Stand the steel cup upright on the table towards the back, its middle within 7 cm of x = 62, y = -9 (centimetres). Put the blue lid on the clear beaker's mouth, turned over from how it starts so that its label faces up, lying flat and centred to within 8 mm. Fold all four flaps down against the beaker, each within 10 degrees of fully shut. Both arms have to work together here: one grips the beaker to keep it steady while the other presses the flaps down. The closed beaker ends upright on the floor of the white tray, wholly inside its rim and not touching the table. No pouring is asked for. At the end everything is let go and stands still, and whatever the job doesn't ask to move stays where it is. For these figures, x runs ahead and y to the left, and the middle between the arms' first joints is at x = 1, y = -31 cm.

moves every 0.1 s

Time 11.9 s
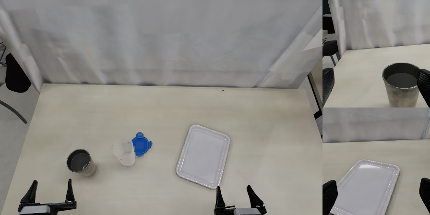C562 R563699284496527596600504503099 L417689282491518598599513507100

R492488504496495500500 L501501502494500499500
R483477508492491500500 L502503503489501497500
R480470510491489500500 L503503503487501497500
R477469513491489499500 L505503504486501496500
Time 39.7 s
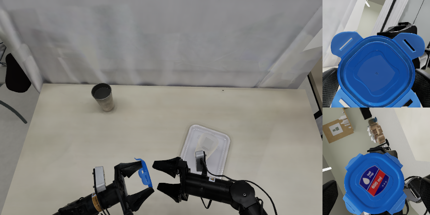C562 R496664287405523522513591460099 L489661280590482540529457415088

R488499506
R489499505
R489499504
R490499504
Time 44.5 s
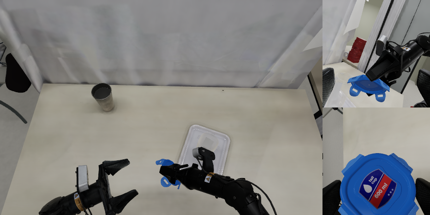C562 R509682294433566533570571501087 L479661281592488537530461413099

R525508508510499485500 L530516532503504514500
R524508508509499486500 L529517530504504513500
R525508508509499486500 L529520530504504513500
R527509508508499485500 L529523529504504513500
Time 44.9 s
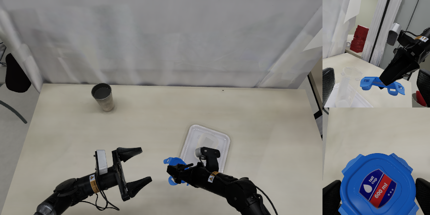C562 R516685296443573538580559508087 L488666291595499533531468410099

R527509508508499485500 L527524528504504513500
R528509508508499484500 L527526526505504512500
R529509508508499484500 L527528525505504512500
R528509507507499485500 L526529524505504512500
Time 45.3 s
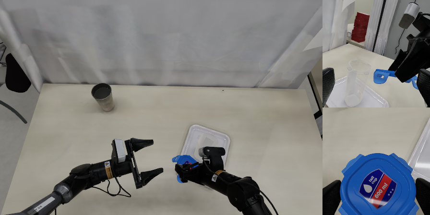C562 R524688299454578543588544514087 L497674299596510528529476408099

R529509507507499484500 L526530523505504512500
R530509507507499484500 L526533522505505511500
R530509507507500484500 L524532521505505511500
R531508508507500484500 L524534520505505510500
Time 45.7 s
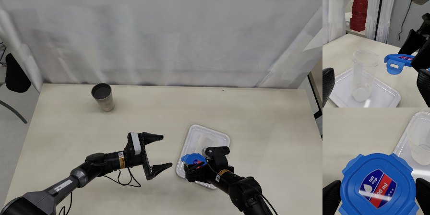C562 R532691302467582547594528518087 L505684306595519523526483405099

R531506508507500484500 L523535518505505510500
R529504509508500486500 L521534516505504510500
R521501507507500490500 L515525511504503508500
R518500506506500491500 L513522509503502506500
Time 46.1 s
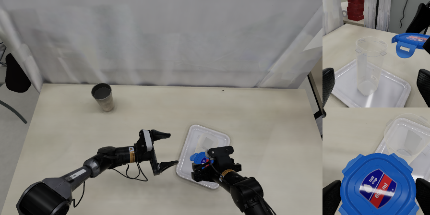C562 R539693304478583551597514520087 L511693310594526520523489403099

R517500505505501492500 L511519508503502505500
R517500505505501492500 L511519508503502505500
R515499505505501494500 L509517507503502505500
R513499504504501495500 L508515506503502504500
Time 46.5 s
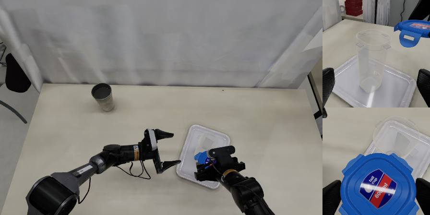C562 R543694305484583553598505521087 L513698312594530518521492403099

R511498504504501496500 L507513505502502504500
R510498503504501496500 L507512504502501503500
R510498503504501496500 L507511504502501503500
R510498503504501496500 L507511504502501503500
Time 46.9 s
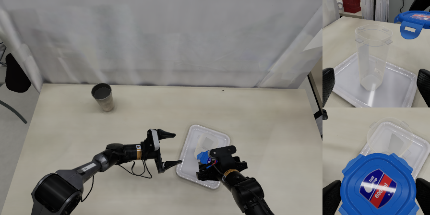C562 R545694305487583554598501522087 L515701313593531517520493402099

R509498503503501497500 L506509505502501503500
R508498503503501498500 L504507504
R506498502 L503505502
R504498502 L502504502
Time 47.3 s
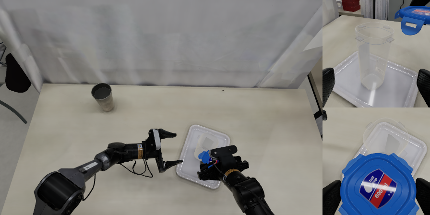C562 R547694306489583555598499521087 L516703314593532516519495402099

R504498501 L502504502
R504498501 L502503501
R504498501 L501502500
R503498501
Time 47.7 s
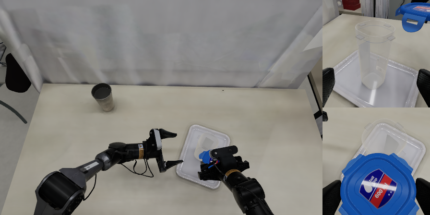C562 R547694306489582556598499521087 L516704314593533516519495402099

R502499501
hold
hold
hold
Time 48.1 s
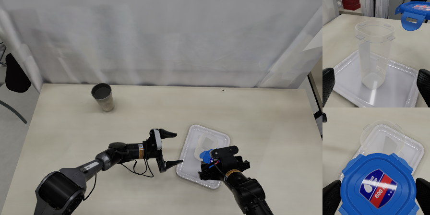C562 R548694306490582557598498521087 L516704314593533516519496402099

hold
R498499515
R497499530500501500500
R496499537
R495499539501501501500
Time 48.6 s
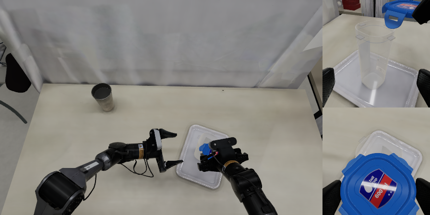C562 R548694314491582557598497519087 L516704314593533516519496402099

R494500536
R494500532501501501500
R495500525
R496504520
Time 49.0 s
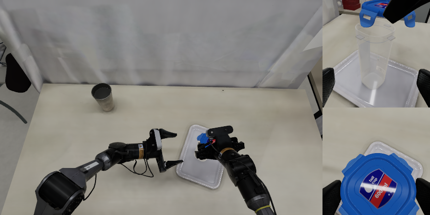C562 R546694324491581558598497519087 L516704314593533516519496402099

R497507516
R497508514
R497505510
R497505507
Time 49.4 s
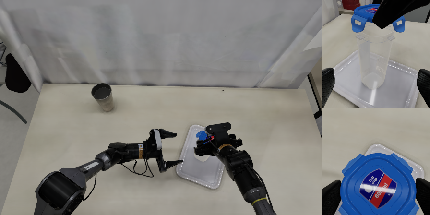C562 R546697327492581558598497518087 L516704314593533516519496402099

R498506505
R498508503
R498511502
R498512501
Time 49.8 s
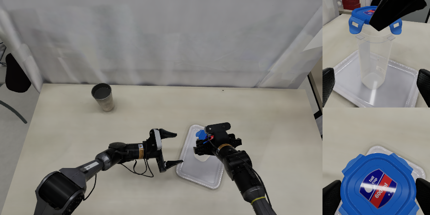C562 R546698328491580559598498518087 L516704314593533516519496402099

R499509500
R499506500
R499505500
R499504501
R499504501
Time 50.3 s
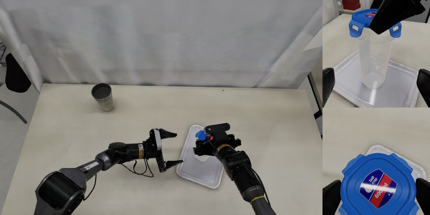C562 R546699328491580559598498518087 L516704314593533516519496402099

R499504500
R499502500
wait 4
R499501499
R498502498
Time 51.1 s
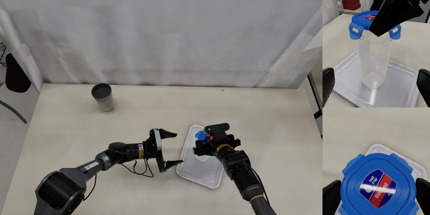C562 R546700328491581558598498518087 L516704314593533516519496402099

R498503498
R498505498
R498505499
R499505499
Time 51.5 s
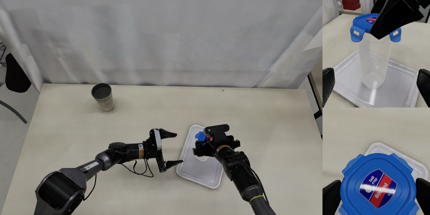C562 R546701327491581558598498518087 L516704314593533516519496402099

R499505499
R499505500
R499506500
R499506500
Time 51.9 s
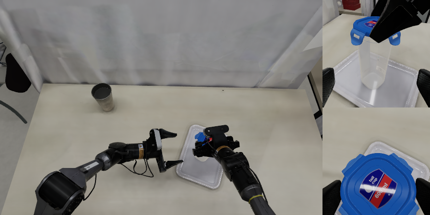C562 R546703327491581558598499518087 L516704314593533516519496402099

R499504499
R499502499
R499502499
R499502499
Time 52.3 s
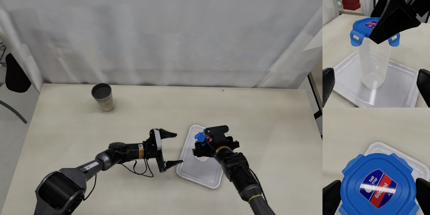C562 R546703328491581558598498518087 L516704314593533516519496402099

R499502499
R499502499
R500502499
R500502499
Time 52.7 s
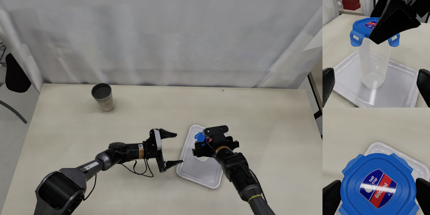C562 R546703328491580559598498518087 L516704314593533516519496402099

hold
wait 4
R500501499499501499514 L509512503
R500501499499501499513 L518523505
R500500499499501500508 L523529506500500499500
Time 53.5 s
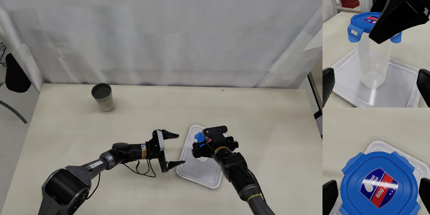C562 R545704327492581558598498517098 L519709315593534515518496402099

R501491500500499500500 L525530506
R501484500 L526530508500498497500
R500479501501497500500 L525526508500498497500
R501479501500493500500 L527525508500499497500
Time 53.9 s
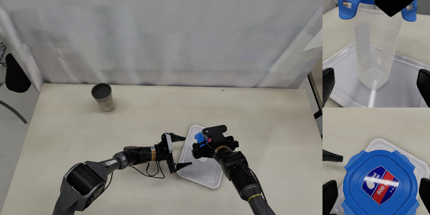C562 R545703326491583555598496521098 L527721316593534516519495402099

R503481501499488499500 L530523508501499496500
R502486501500489499500 L523515506501499497500
R502489500499486499500 L523510506500499496500
R502491500499485499500 L524506507500499496500
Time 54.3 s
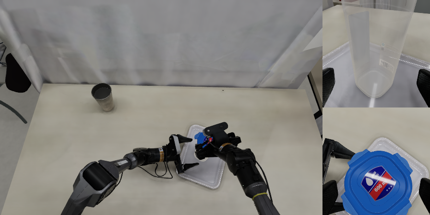C562 R546700326485585551594496535098 L535727318594531516518496402099

R502492501499487499500 L521504506500499497500
R501494501498488499500 L519504505500499497500
R502495501498489499500 L516504505
R502494501499490499500 L515503505
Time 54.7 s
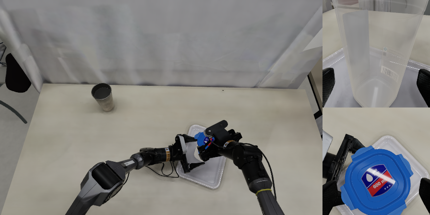C562 R546700325479587546588496548098 L542730319594529516518497402099

R502494501499492500500 L512502505499499498500
R501494502500494500500 L511500504
R501495502500495500500 L508499503
R502495501499490500500 L505498502
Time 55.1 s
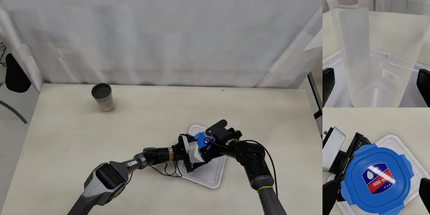C562 R546700324476588542583496555098 L544731320595528516518497402099

R503495501497484499500 L503498501
R504494500496480498500 L502498502
R503495499496478498500 L501498502
R504495498495478498500 L501498501499499499494
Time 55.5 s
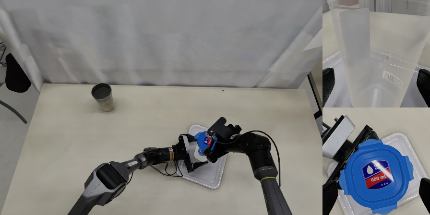C562 R547700324471590531569497572098 L545731320595528517518496402098

R504495497495478498500 L501499501500499499494
R502495498497485499500 L500499500500500499488
R501495499499492500500 L500499500500500499488
R500495501 L500499500500500500488
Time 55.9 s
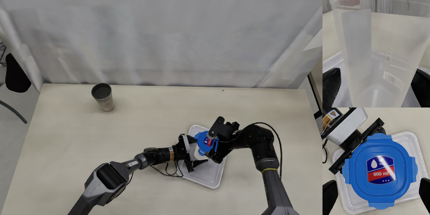C562 R548700322468592522556499583098 L545731320595527517519495402082

R500495502 L500499500501500500488
R500495502 L500499500500500500488
R500495503 L500499500500500500488
R500496502 L500500500500500500488
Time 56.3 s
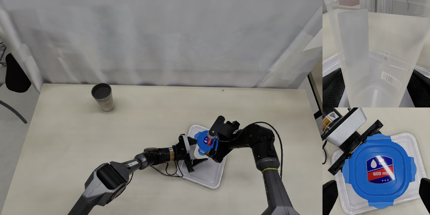C562 R548699323468592523556499583098 L545731320595527517519495402072

R500497501 L500500500500500500494
L500499500500500500494
L500500500500500500494
L500500500500500500504
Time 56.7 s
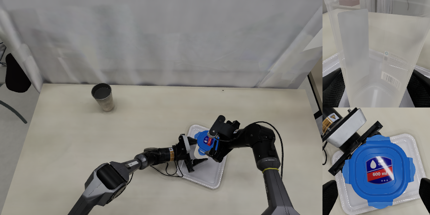C562 R548699323467592523556499583098 L545731320595527517519495402072

hold
R501506500
R502512501
R501511500
R501513500
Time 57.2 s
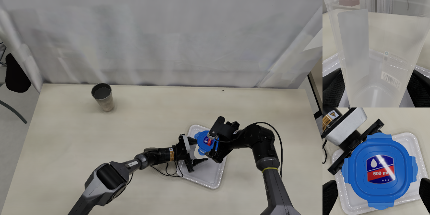C562 R548701323467592522556500583098 L545731320595527517519495402072

R501513501
R501512501
R501512501
R501511501
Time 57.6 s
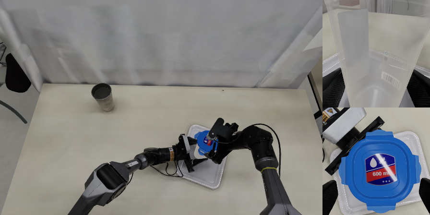C562 R548704323467592522555500583098 L545731320595527517519495402072

R501512501
R501510500
R500508500
R500506500
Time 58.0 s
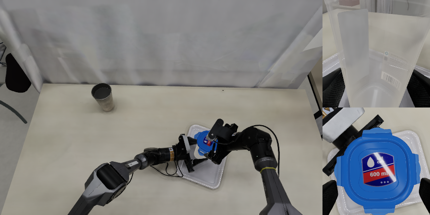C562 R548706323467592523556499583098 L545731320595527517519495402072

R500505499
R500504499
R500505499500500500494
R500505499500500500494
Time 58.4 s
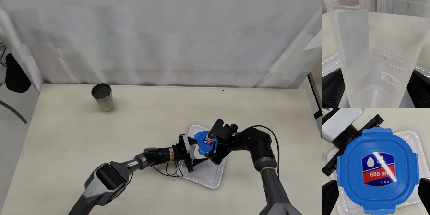C562 R548706323467592523556499583095 L545731320595527517519495402072

R500504500500500500488
R500503500500500500488
R500502500500500500491
R499502499500499500494
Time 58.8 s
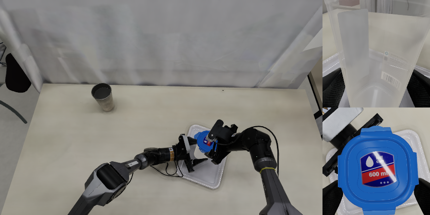C562 R548707323467591524556499583086 L545731320595527517519495402072

R500502499500499500494
R500502499500499500494
R500502499500500500504
hold
